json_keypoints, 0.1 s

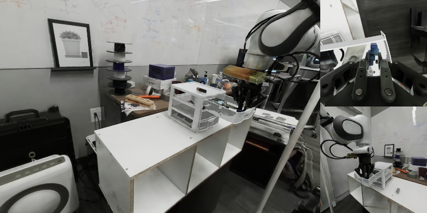R 505 -99 132, 0 0 -100, -99 17 0, 21. Camera 272 529 359, 71 -60 -38, -62 -78 8
{"arm": {"points": [505.0, -99.3, 251.8, 525.0, -102.9, 131.8, 484.5, -96.1, 131.8]}}

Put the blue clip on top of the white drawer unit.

{"arm": {"points": [505.5, -100.0, 251.8, 515.8, -101.3, 131.9, 496.1, -97.8, 131.8]}}
